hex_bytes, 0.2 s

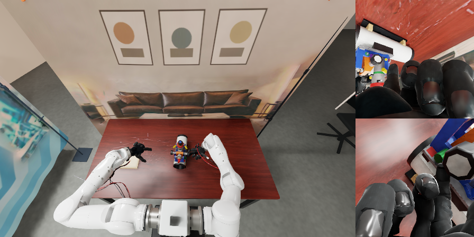R 68 1110 533, -97 -7 -23, 1 -97 22, 33, tips -56 -132 168, -28 -171 163, -30 -151 102, -14 -149 95, -2 -130 70. L -266 1036 493, 39 91 -15, 38 -1 93, 73, tips -58 112 204, -35 196 198, -1 133 118, 2 131 100, 14 126 83. Camera 1282, -1 77 63, 100 2 0

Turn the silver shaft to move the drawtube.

7F97F380088D800664BE0800800800800800800800800800800800800800800800800800800800800800313800800800800800800800800800800800800800800800
